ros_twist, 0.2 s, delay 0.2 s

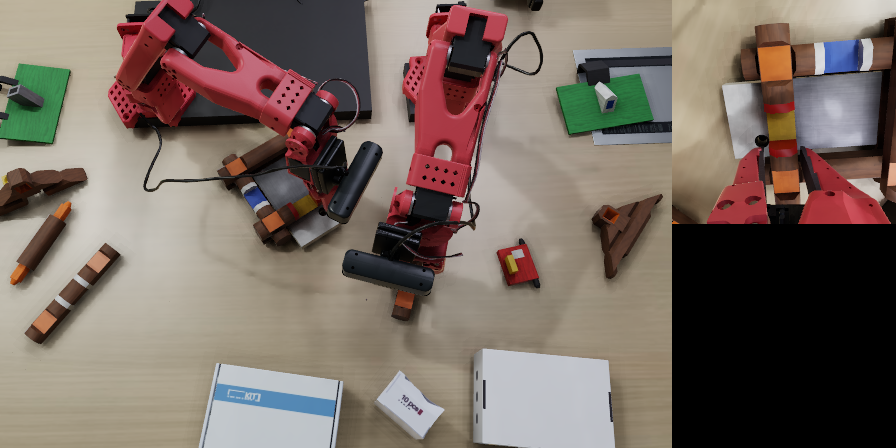R 130 25 25, 1 -2 -100, -89 -46 0, 29. L 221 129 19, 1 0 -100, -30 -95 0, 34. Camera 408 37 641, -36 1 -93, 4 100 -1

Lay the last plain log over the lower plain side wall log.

right_twist: {linear: {x: 0.000, y: 0.000, z: 0.000}, angular: {x: 0.00, y: 0.00, z: 0.00}}
right_gripper: {position: 0.029}
left_twist: {linear: {x: 0.000, y: 0.000, z: 0.000}, angular: {x: 0.00, y: 0.00, z: 0.00}}
left_gripper: {position: 0.034}
